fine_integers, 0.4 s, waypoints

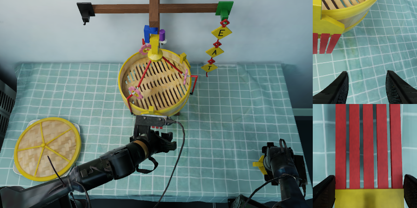R 151 -420 61, 5 -30 -95, -99 7 -8, 71. L 210 -22 253, 51 -46 -73, -25 -89 39, 39. Camera 0 -10 949, 41 1 -91, 0 -100 -1
15111,-42021,6139,19984,-21740,3815,7093,20976,-2184,25311,25505,-1671,7964,3923

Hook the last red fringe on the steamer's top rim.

18405,-29730,10565,20325,-26307,908,6003,20852,-3302,25046,25470,-2577,8637,3782
